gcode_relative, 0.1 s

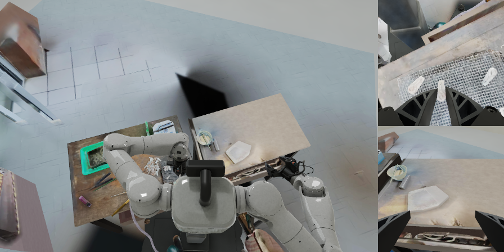R 258 -395 195, 74 35 -57, 41 -91 -3, 89. L 230 105 49, -30 3 -95, 12 99 -1, 21. Camera -191 49 1347, 50 1 -87, 2 -100 0

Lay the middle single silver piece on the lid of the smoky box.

T2 G91 G1 X0.0 Y0.0 Z0.0 A0.0 B0.0 C0.0 S19.5
